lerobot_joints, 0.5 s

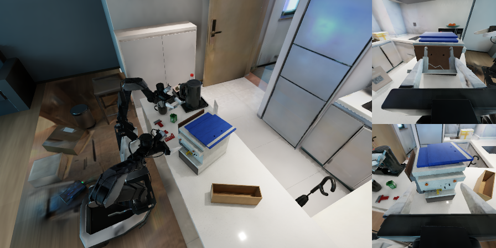R joints 43 60 -28 -22 -29 7, 258 -219 301, 95 22 -21, 22 -97 -5, 101. L joints -15 109 -47 -68 -53 -2, 393 110 283, 40 -92 5, -92 -40 0, 76. Camera 87 -825 1055, 27 66 -70, 93 -38 0
{"right_j1.pos": 43.1, "right_j2.pos": 60.0, "right_j3.pos": -27.6, "right_j4.pos": -22.1, "right_j5.pos": -29.4, "right_j6.pos": 7.4, "right_grip.pos": 100, "left_j1.pos": -15.0, "left_j2.pos": 108.8, "left_j3.pos": -47.2, "left_j4.pos": -68.3, "left_j5.pos": -53.3, "left_j6.pos": -1.7, "left_grip.pos": 75}

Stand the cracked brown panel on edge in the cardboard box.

{"right_j1.pos": 58.5, "right_j2.pos": 82.0, "right_j3.pos": -37.1, "right_j4.pos": -30.0, "right_j5.pos": -39.4, "right_j6.pos": 8.6, "right_grip.pos": 100, "left_j1.pos": -15.0, "left_j2.pos": 108.8, "left_j3.pos": -47.2, "left_j4.pos": -68.3, "left_j5.pos": -53.3, "left_j6.pos": -1.7, "left_grip.pos": 34}
